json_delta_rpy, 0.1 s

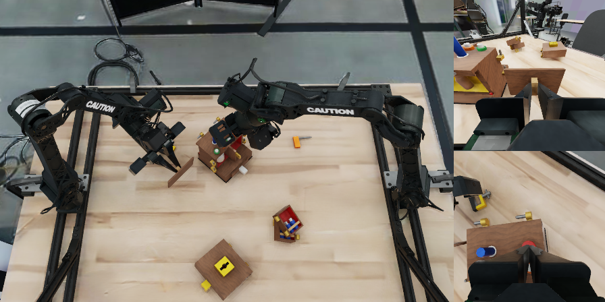R 178 15 135, 27 42 -87, 64 -75 -17, 0. L 80 168 72, -61 -67 -42, -75 66 3, 10. Camera -309 19 1022, 42 1 -91, -1 -100 -1

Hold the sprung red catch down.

{"left": {"position": {"x": 3.2, "y": -1.3, "z": 0.1}, "rotation": {"roll": -1.3, "pitch": 0.7, "yaw": 0.0}, "grip": 0.00}}
